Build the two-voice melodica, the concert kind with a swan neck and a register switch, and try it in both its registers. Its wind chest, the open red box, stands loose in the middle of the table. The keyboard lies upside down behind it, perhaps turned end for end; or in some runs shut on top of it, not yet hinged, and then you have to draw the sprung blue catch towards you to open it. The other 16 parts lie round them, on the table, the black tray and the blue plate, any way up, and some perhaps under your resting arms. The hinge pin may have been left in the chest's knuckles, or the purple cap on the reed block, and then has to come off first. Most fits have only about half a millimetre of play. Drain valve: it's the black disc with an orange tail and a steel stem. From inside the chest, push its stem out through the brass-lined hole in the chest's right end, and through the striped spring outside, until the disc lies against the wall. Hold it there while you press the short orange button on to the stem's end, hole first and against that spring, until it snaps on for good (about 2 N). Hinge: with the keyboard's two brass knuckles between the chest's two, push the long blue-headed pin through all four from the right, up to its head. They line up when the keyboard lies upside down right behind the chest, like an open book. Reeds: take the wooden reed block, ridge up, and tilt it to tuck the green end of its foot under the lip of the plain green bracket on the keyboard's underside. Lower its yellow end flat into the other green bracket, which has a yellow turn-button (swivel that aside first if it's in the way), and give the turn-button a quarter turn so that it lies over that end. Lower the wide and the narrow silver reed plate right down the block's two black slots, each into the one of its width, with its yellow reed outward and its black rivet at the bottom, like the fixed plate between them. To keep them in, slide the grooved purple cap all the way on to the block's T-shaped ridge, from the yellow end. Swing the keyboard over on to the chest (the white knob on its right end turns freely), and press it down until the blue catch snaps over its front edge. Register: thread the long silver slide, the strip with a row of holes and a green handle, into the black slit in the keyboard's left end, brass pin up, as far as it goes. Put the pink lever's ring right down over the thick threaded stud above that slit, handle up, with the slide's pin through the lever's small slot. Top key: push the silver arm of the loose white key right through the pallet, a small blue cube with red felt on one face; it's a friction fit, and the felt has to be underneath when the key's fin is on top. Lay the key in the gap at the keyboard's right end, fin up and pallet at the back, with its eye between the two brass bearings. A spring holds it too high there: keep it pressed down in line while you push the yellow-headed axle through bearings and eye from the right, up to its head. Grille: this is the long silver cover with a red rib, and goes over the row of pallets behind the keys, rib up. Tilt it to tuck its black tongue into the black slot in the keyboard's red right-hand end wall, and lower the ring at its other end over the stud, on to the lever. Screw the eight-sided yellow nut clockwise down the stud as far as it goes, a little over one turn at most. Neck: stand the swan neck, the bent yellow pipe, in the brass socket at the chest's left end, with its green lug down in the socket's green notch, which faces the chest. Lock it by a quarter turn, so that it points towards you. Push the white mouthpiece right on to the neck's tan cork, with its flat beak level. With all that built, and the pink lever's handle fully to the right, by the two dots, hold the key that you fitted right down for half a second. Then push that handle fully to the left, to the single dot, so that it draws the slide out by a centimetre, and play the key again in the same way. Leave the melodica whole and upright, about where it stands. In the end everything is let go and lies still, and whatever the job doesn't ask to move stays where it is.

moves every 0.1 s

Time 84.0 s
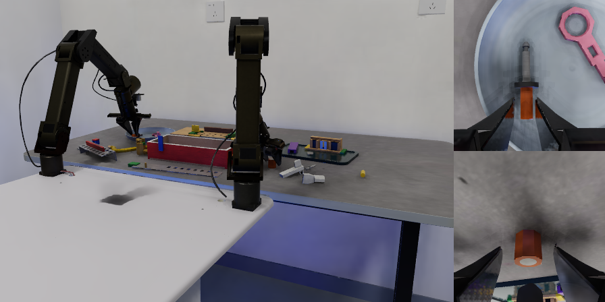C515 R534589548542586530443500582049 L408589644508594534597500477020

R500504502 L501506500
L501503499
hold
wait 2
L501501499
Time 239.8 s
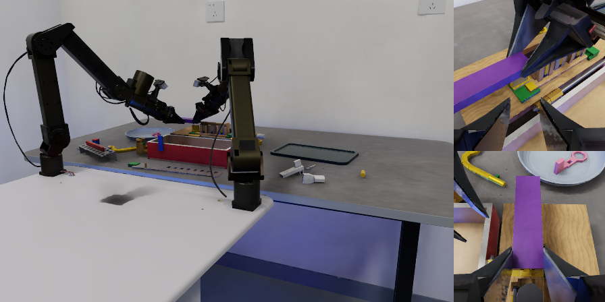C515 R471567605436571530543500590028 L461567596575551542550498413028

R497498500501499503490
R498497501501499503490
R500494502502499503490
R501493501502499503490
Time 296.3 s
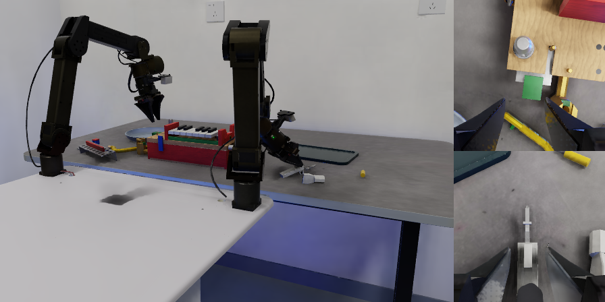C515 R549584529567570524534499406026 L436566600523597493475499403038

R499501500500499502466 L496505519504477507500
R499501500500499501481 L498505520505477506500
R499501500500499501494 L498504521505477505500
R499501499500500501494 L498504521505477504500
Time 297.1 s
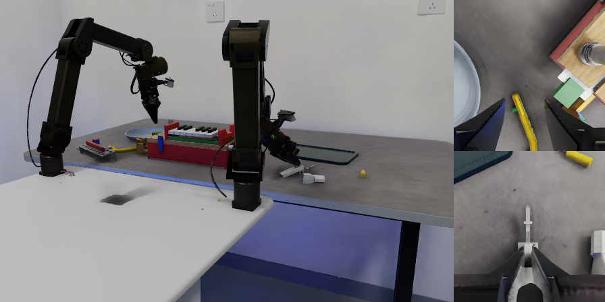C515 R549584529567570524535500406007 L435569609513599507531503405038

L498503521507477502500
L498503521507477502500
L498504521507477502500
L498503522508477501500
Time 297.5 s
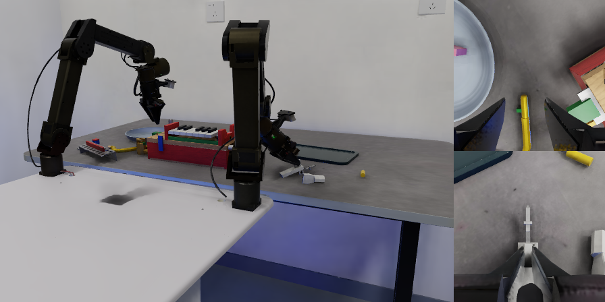C515 R549584529566571525535500406007 L434570614508599514556507417038

L499502522509477500500
L499502522509477500500
L498502521508477500500
L498503521509477500500
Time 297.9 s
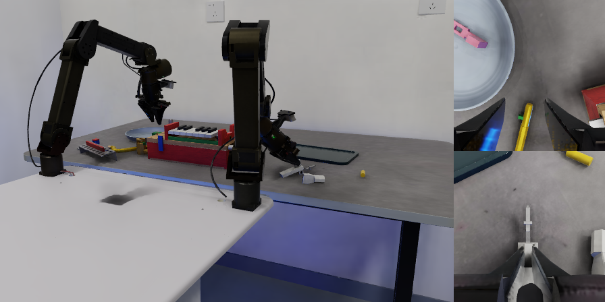C515 R549584529566571525534500406007 L434572618504598521576510436038

L498502522510477499500
L498501522510477499500
L497502521509477499500
L497502521510477498500
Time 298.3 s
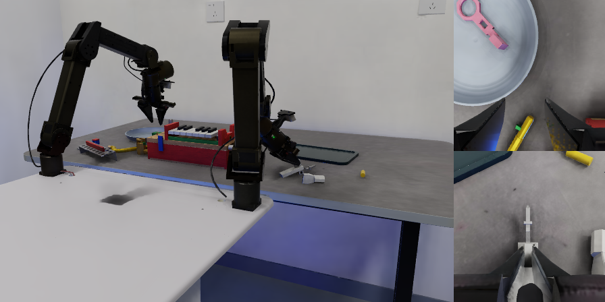C515 R549584529566571525534500406007 L434573623500596528591511460038

L498501522511477498500
L497501522511477498500
L497501522511478497500
L497500522511478497500
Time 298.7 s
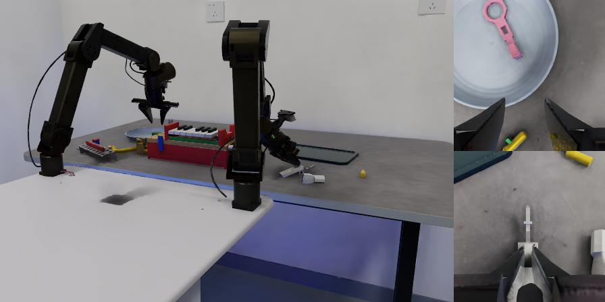C515 R549584529566571525534500406007 L434574628496594535599509486038

L497500522511477497500
L496500517509485499500
L497498517510487498500
L497499517510486498500
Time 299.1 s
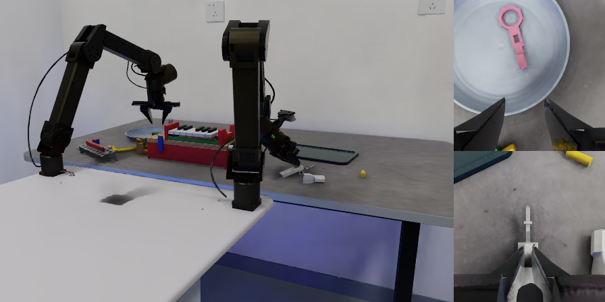C515 R549584529566571525534500406007 L434575631494592540600504506038

L496499517509485498500
L496499516509485499500
L496499517510485498500
L496498518510485498500
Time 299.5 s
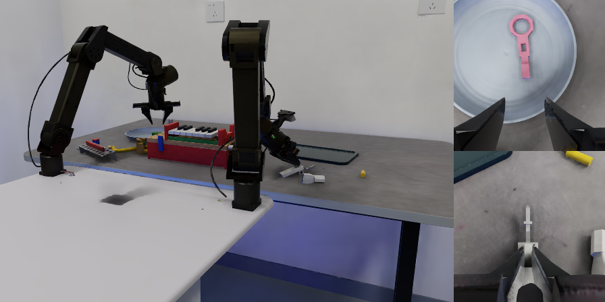C515 R549584529566571525534500406007 L433575634491590543597499522038

L497498514508490500500
L496498511506494502500
L497496510506497502500
L497497509505498502500
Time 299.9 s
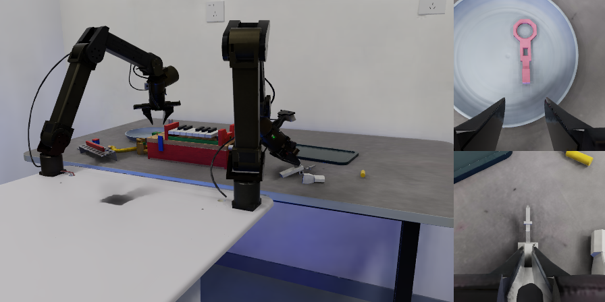C515 R549584529566571525534500406007 L433576635490589545596497527038

L497497509505498503500
L496497508505498503500
L496497508505498503500
L496497508505498503500
L496497508505498503500
L496498508505498503500
L496498508505498503500
L497499506503499502500
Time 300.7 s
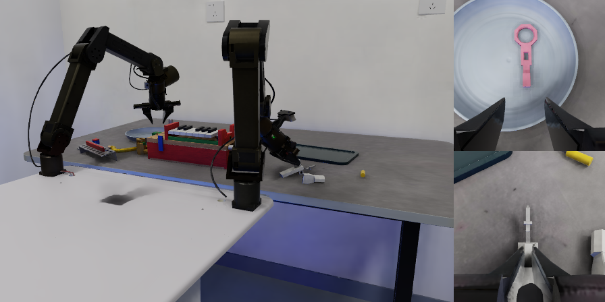C515 R549584529566571525534500406007 L433575636489588547596497528038

L498499505503499501500
L498499505503499501500
L498499505503499501500
L498498505503499501500
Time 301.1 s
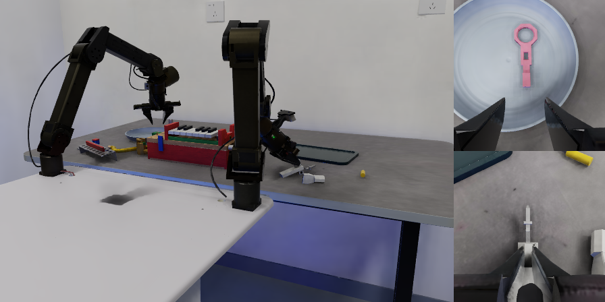C515 R549584529566571525534500406007 L433576636489588547596497528038

L498498504
L498497504
L498497505502499501500
L498497505502499501500
L499497505503499501500
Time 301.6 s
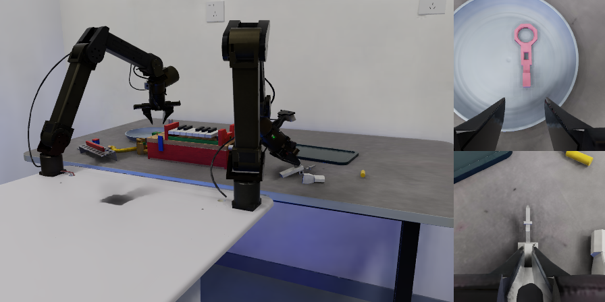C515 R549584529566571525534500406007 L433576636489588547596497528038

L499498504
L498498504
L498507509503499501500
L498516513503499501500
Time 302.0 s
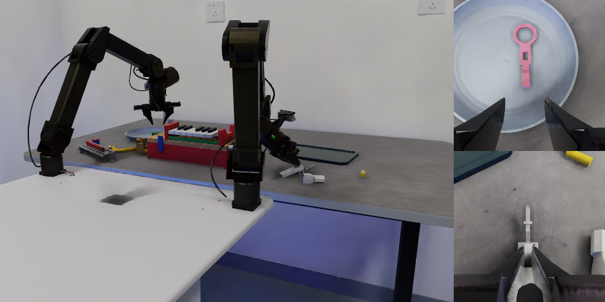C515 R549584529566571525534500406007 L433577637489588547596496528038

L499513511503499501500
L498513510503499502500
L498512511504500501500
L497514511503500502500
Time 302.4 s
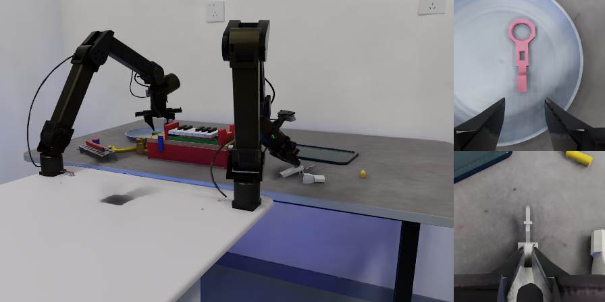C515 R549584529566571525534500406007 L434583639490587548596496528038

L497511511503499502500
L498508510503499501500
L497506509503499501500
L497504507
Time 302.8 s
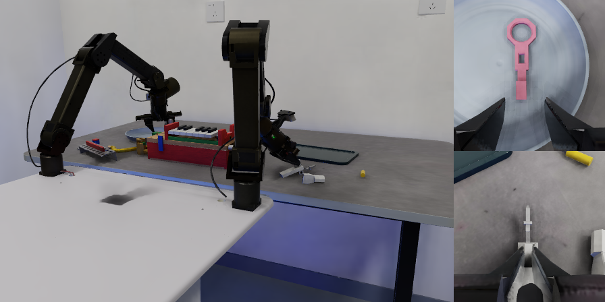C515 R549584529566571525534500406007 L433586640489587548596496529038

L497505506
L497506507
L497507508
L497506507
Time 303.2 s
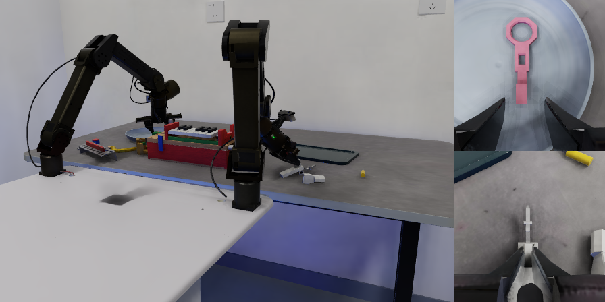C515 R549584529566571525534500406007 L433589641489587548596496529038

L497503506
L498501505
L498501505
L498501504
L498500504
L498500504
L498500504
L498500504
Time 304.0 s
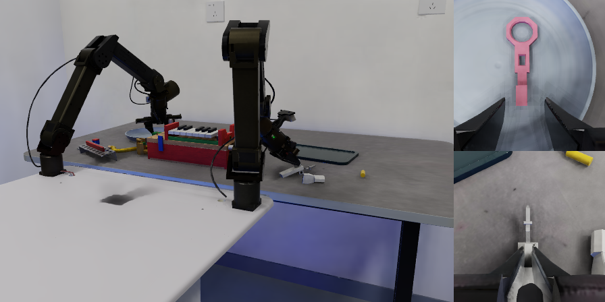C515 R549584529566571525534500406007 L433589642489587548596496529038

L498500505
L498500504
L498500503
L499499502
L499499503
L499499503
L499499502
L499499502
L499499503
L499499503
L498499502
L499499502
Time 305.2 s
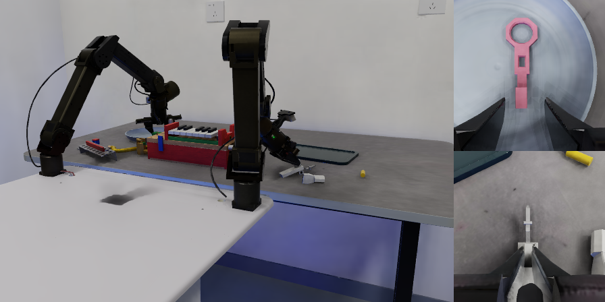C515 R549584529566571525534500406007 L433590642489587549596496529038

L499499502501500501462
L498498502501500501462
L498498502501500501478
L499499502501500501492
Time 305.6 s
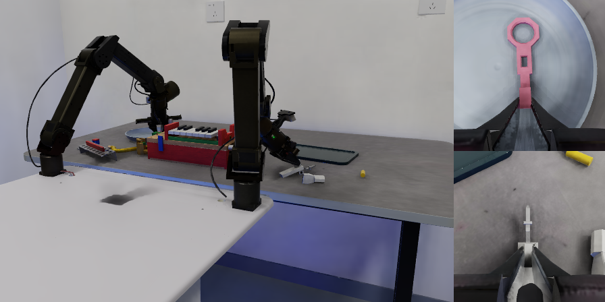C515 R549584529566571525534500406007 L433590642489587549596496528009

L499499502501500501492
L499498502501499501492
L498499502
L498499502
L499499502
L499499502
L499499502
L499498502
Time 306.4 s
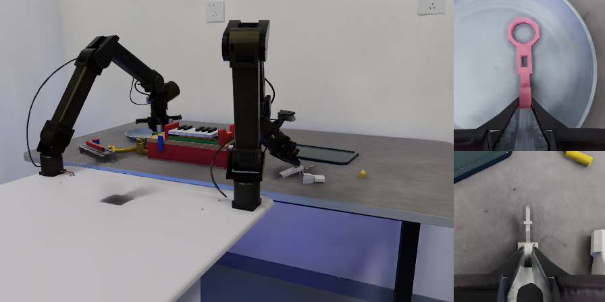C515 R549584529566571525534500406007 L433590642489587549596497528009

L498499502
L499499502
L499499502
hold
L499499501
hold
L499499502
L499488501
L499476501
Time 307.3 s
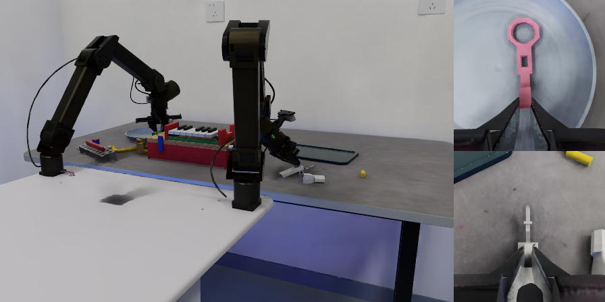C515 R549584529566571525534500406007 L433588642488587548596497528009

L499467499
L499465498502501500492
L500459489501503501492
L501452482500504501492
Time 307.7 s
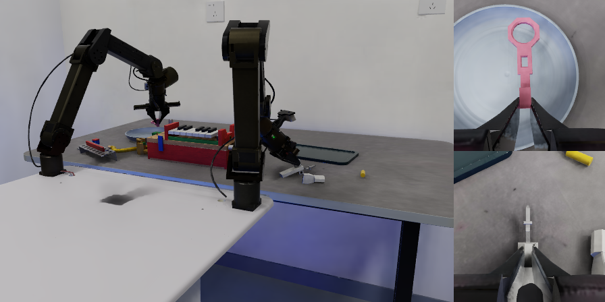C515 R549584529566571525534500406007 L432574640489586549596496527009

L504449471500507501492
L505453464500509501492
L506468461499510501492
L505481463499510501492
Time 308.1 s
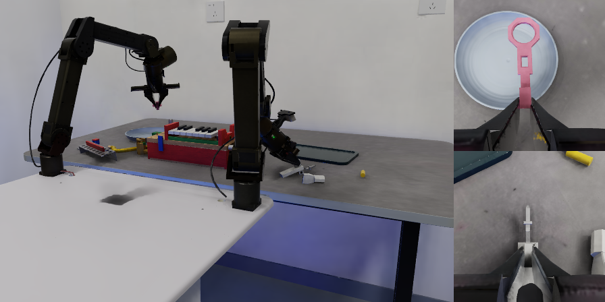C515 R549584529566571525534500406007 L435557627495586551599496516009

L505488464498510502492
L504491477499507501492
L505494476500507500492
L506497469500508500492
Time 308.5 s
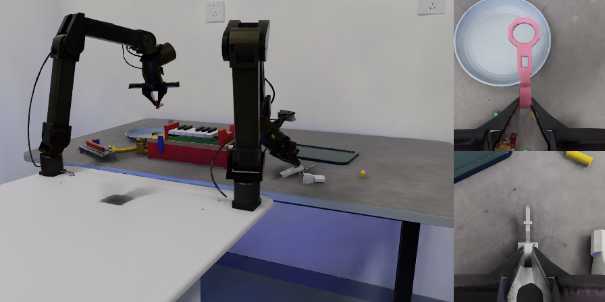C515 R549584529566571525534500406007 L437555616498587550600498506009

L507495464500510500492
L506495476500507500492
L505497476500506500492
L505498469500508500492
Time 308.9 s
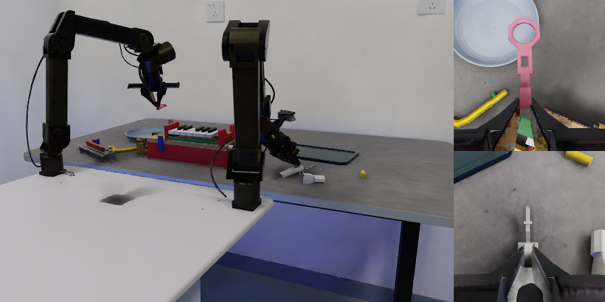C515 R549584529566571525534500406007 L439554605503587549600499496009

L507495463500510500492
L504496477501506499492
L503498476500505500492
L505498470500507500492
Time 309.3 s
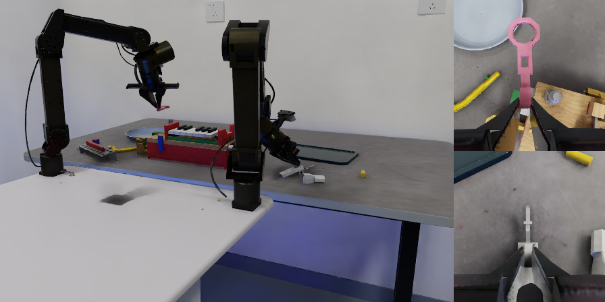C515 R549584529566571525534500406007 L441554593508587548599499485009

L506497465500509500492
L503498477501505500492
L502501482501504500492
L502502483501504500492
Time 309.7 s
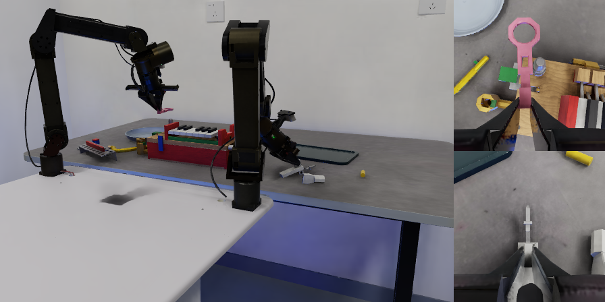C515 R549584529566571525534500406007 L443554583512588547597500475009

L502501483501504499492
L502501486501503499492
L502500490
L502502495502501499492
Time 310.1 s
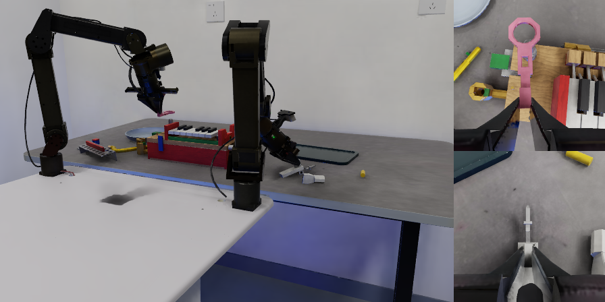C515 R549584529566571525534500406007 L444556577514588546596500471009

L500504498
L500504500
L501503500
L501504499
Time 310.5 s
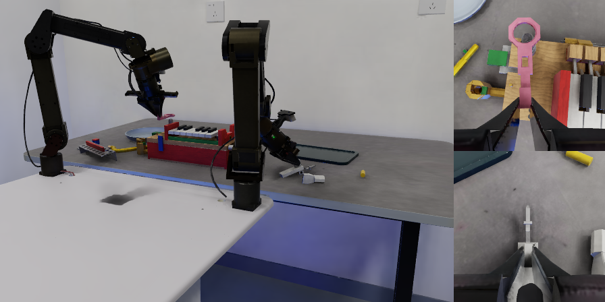C515 R549584529566571525534500406007 L444559577514588546596501470009

L501503499
hold
L501498502
L500498502
